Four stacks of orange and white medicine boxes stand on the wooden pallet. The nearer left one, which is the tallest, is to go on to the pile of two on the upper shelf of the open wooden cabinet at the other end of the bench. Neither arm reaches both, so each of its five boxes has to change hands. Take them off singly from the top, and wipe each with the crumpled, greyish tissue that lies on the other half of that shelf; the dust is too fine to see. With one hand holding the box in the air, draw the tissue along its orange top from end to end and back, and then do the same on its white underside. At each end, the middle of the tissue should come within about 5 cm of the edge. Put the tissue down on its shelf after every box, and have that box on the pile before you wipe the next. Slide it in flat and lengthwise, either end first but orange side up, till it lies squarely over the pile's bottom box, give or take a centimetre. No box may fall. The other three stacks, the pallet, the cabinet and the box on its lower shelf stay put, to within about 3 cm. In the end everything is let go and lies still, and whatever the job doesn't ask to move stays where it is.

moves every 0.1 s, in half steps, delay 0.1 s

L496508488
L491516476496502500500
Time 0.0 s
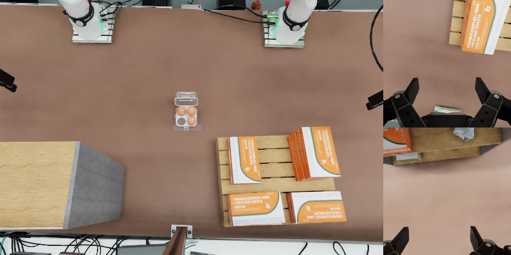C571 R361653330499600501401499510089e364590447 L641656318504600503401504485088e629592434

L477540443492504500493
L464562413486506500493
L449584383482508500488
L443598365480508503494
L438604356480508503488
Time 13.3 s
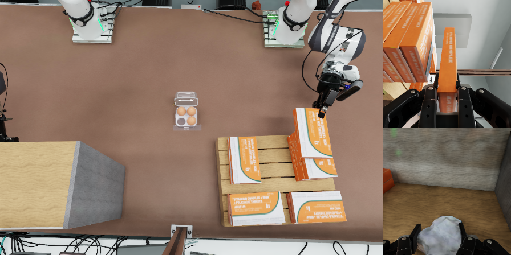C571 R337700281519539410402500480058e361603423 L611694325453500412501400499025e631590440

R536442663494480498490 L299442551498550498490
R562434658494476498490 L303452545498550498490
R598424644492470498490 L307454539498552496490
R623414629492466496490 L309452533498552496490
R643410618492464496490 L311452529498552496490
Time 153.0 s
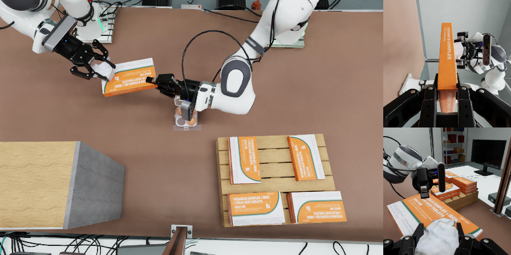C571 R433669353583534455451502413052e360588482 L463676350403501524499400500026e596615412

R500506494 L500490502
R498508494 L502492502
R498508496 L504494502
R500508498 L504494502
R500506498 L504494502
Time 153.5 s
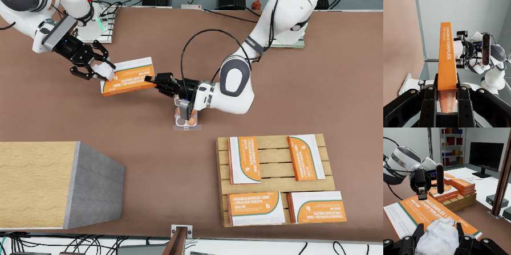C571 R433669352582533454450501413052e360588482 L462675351403501525500400500026e595615412

R500506498 L504494502
R500504498 L504494502
L504494502
L502494502
L502494502
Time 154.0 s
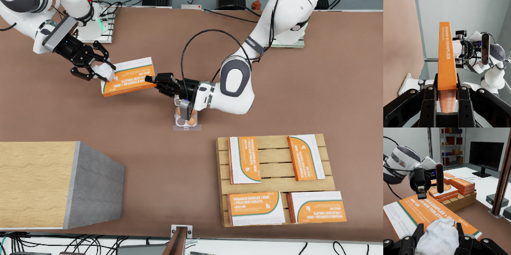C571 R434670352582533454450501413052e360587481 L462675350403500525500400500026e595615412

L502494502
L502494502
R520502507 L502496502
R542502513 L502496502
R587506528 L502496502
R627508541 L500496502
R655512552 L498496498
R665518554502496504490 L496494496
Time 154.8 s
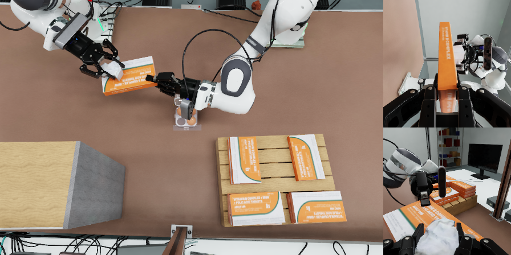C571 R444669354581532451448501414052e361587481 L463675351403500525500400500026e596615413

R641518546502496504490 L496496494
R615520537502496504490 L496496492
R571518522504496502490 L496494492
R540518513 L496494492
R504518506 L496494492
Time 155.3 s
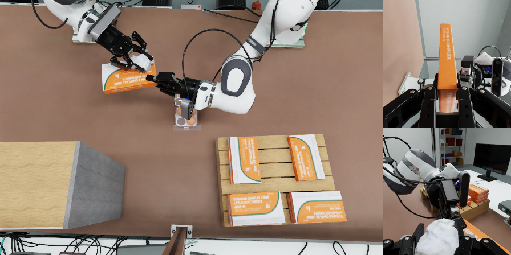C571 R465669360581533451449500414052e366587477 L463675351403500525500400500026e596614413

R480516501 L496496494
R440516492 L494496494
R403518480 L496496496
R367524475
R341528472 L502502506
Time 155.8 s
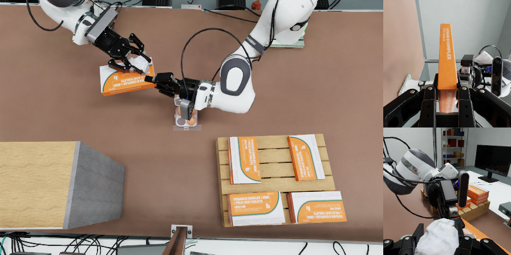C571 R461668357582532453450500413052e365587476 L462675350403501523499400501026e596614413

R331530478506502504490 L502502506
R336530486506500504490 L504500506
R362526498504500504490 L504500506
R388524507504500504490 L504500504
R424496516506498504490 L504500502
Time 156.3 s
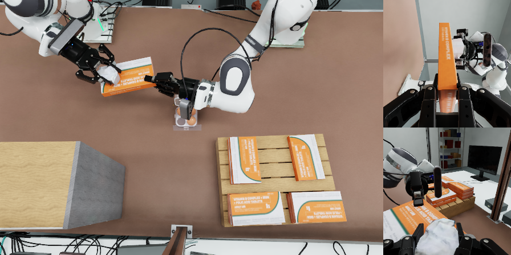C571 R435669347582530451449500414052e362587478 L462675351403500524500400500027e596614413

R448470519506498506490 L506500502
R460414517506498506490 L506502498
R464362509 L506506494
R466350503 L504516492
R472352505 L502530494498494490490
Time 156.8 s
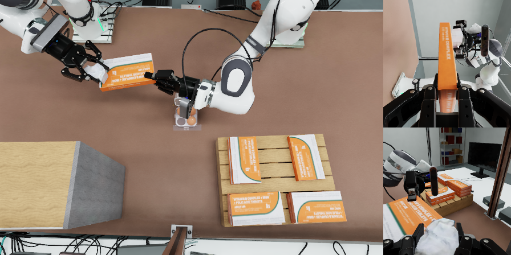C571 R430661347582535454450501413052e360588482 L463670351404495526505400499026e596615412

R484394516498498498490 L500538498543496477490
R491432522 L498538500549496477490
R495460528502492498490 L498532502581498470490
R495470528502492498490 L498526502567500474490
R499470540502482498490 L498524502587500470490
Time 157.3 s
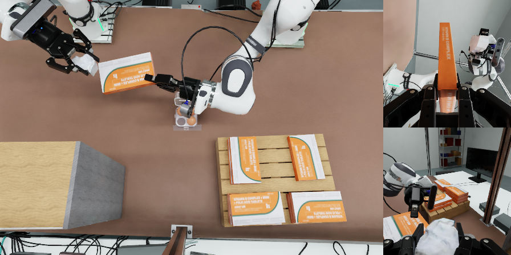C571 R428649346582534454451500413052e359588487 L463672351403497525494406467026e596615412

R503470550502474498490 L500524500605500465490
R508468566502460498490 L500524500623500461490
R510468576502452498490 L500524500629500461490
R512468580502446498490 L500526500633502459490
R512472578502444500490 L500528502635502459490
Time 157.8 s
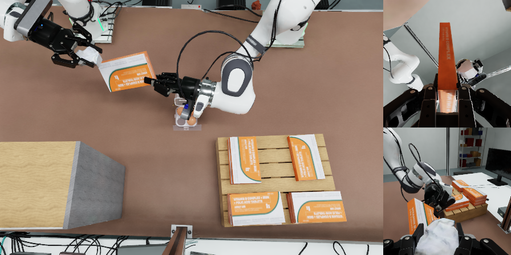C571 R431647356591533474472501404052e358588486 L463671351403497525479458412026e597614412

R512478568500448502490 L500530502635502459490
R511482558500452502490 L500532502635502459490
R507484544500464502490 L500532502635502459490
R503484536500472502490 L498532502635502459490
R501508524500482504490 L498532500635502459490
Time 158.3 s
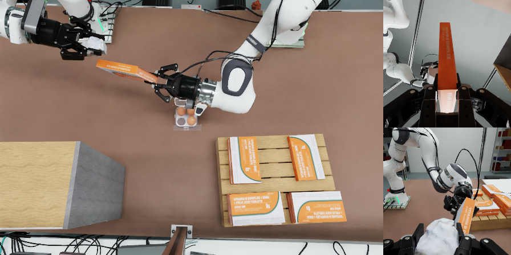C571 R434647364595532497496501400052e358587479 L463671351403497524477549416026e598614412

R500530518500486504490 L498532500635504459490
R504582510502490502490 L500534502637504458490
R500570510502492502490 L500534502601504467490
R504602502502494500490 L500536502603504465490
R504562502 L498536502575502472490
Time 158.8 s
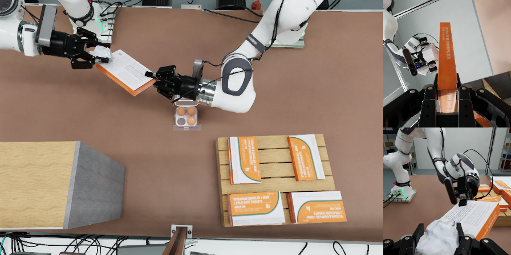C571 R435661364594535502502501400052e360587471 L463670350403496524491597479026e598614411

R506554500 L498534502550502481490
R508550502 L496524504524502489490
R506532504 L494512504510504496490
R504518508 L492502506504504498490
R500506508 L490496508
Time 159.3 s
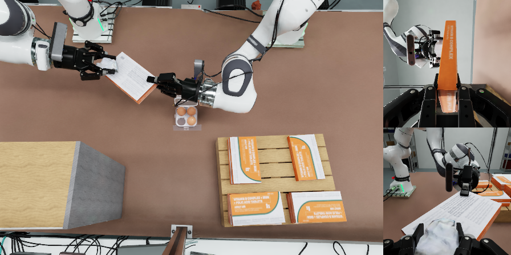C571 R436671362594533502502500400052e362587464 L464676349403500523500600499026e599615411

R500498510 L488490510
R512502498 L488490508
R526508483 L490490506
R547510459 L490490502
R566514436 L492492500
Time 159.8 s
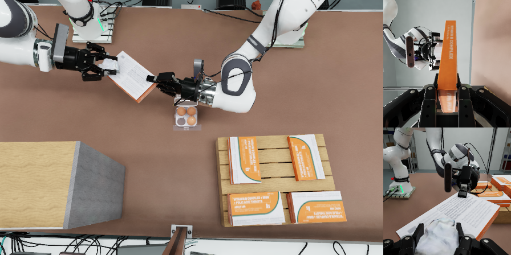C571 R438671361595532501502500400052e364588461 L463675351403501524501600500026e599615410

R582516420 L494494498
R592518414 L496494498
R594516410504498504490 L498494500
R594514408504498504490 L498492502
R580510418504500506490 L498490504
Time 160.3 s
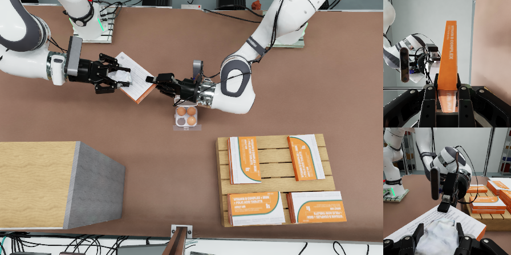C571 R451671349595532502502499400052e369589451 L463676350403501524501600500026e598616410

R568506428504500506490 L498488504
R545504451504500504490 L498488504
R525504469504502504490 L498490504
R498504496504502504490 L498492504
R480502517504502504490 L500496504
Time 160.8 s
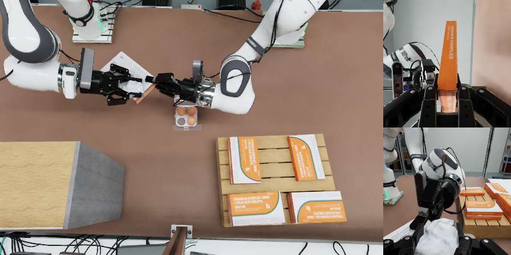C571 R461669339595532503503499400052e373592442 L463675350403500525500600500026e598616410

R451502547506502504490 L500498504
R422500574506502504490
R397504601504502504490
R377508617504502506490 L510502490
R367516631502498506490 L517506478
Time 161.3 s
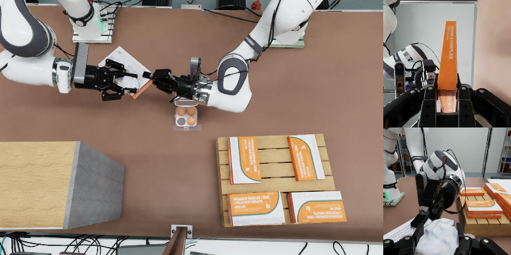C571 R455668344595531501501500400051e371591448 L460674354404499527499600501026e598616410

R370518643502496506490 L519506473500494498490
R393522631502494504490 L517506476
R415524618502494504490 L512504484
R446496591502494504490 L506504494
R466470569502492504490
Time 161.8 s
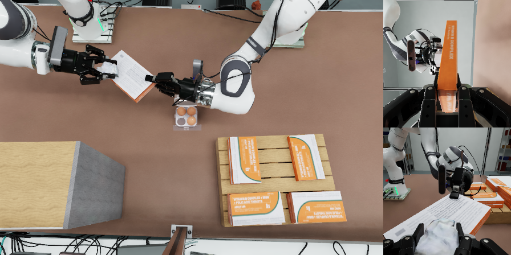C571 R437670358595532499499500400051e363587462 L463674350403499525499600500026e599616410

R479468553502492504490 L498502504
R483472544504492504490 L498506504
R485482540506494504490 L498514506
R485486540508494504490 L498520506
R485486538508494504490 L498520506
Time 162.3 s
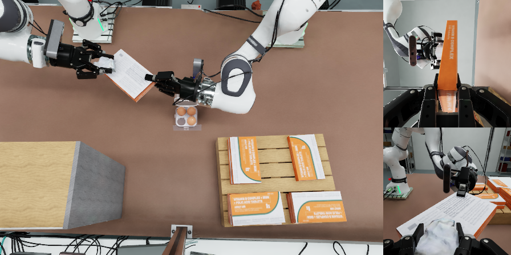C571 R435668361595532499500498400051e361587466 L463672350403498525498600500026e599615410

R485486538508496504490 L498518506
R487482530 L498516504
R493482522 L498514504
R498484512 L498514504
R502488504 L498514504
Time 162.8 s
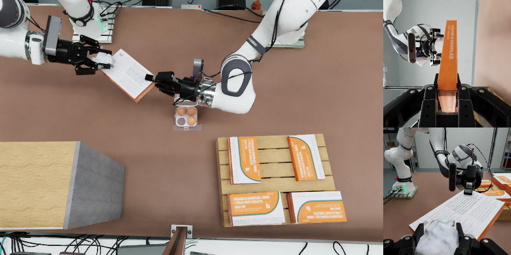C571 R433667366594534502502502400051e360587469 L463673350403498524498600501026e599615410

R504494498 L498514504
R502500494 L498512502
R502502492 L498508500
R500502492 L498506500
R500502492 L498504500
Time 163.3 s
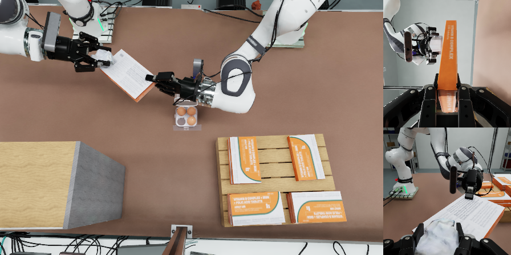C571 R433666367594534502502501400051e360587471 L463674351403499524499600501026e599615410

R502502492
R502502492
R502502492
R502502492
R502502492
R496488488
R488476484
R455458463500508500490
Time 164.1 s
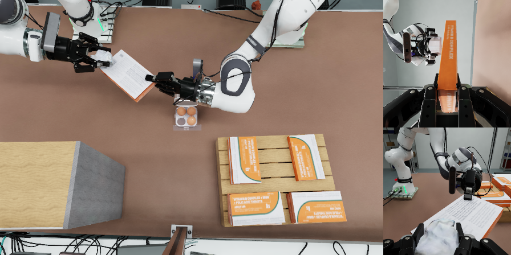C571 R433665366594534502502501400051e360587471 L463674351403500524500600501026e599615410

R423446446500516500490
R386474425500534500490
R362508414502548498490
R352542408502558500490 L498500498478500507490
R354558406502564498490 L498500498458500511490
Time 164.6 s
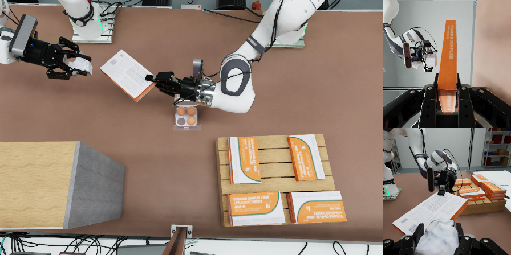C571 R416661352592535485483501401051e359587471 L463675351403500525500600499026e599615410

R359566404502566496490 L498500498424500520490
R361570404500566498490 L498500498401500527490
R359572402498566498490 L500500498387500529490
R357574400498566500490 L500500498381500531490
R355574400498566500490 L500498498377500533490
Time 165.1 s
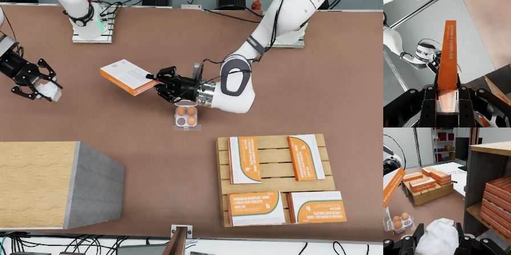C571 R385674331575536444440503420051e359587466 L463675351403500524485579440026e599615410

R353576400498566502490 L500498498377500533490
R351572396498564502490 L500496498377500533490
R349572392500564504490 L500496498377502533490
R355570384500562504490 L500496500377502533490
R363570375500560506490 L500494500377502533490
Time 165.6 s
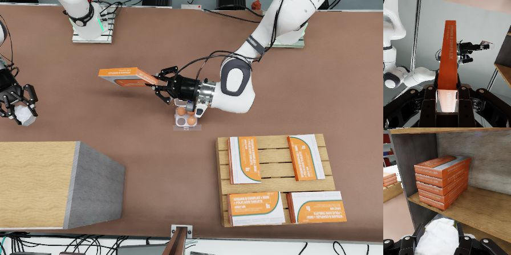C571 R360685314548536420414504449051e360589454 L463675350403501524477513404026e598615410

R403558366500546506490 L500494502375502533490
R434548360502534506490 L500494502375502533490
R468536355502524506490 L500494504375504533490
R488528354502520506490 L502492504377504533490
R498528358502518504490 L502492504377504533490
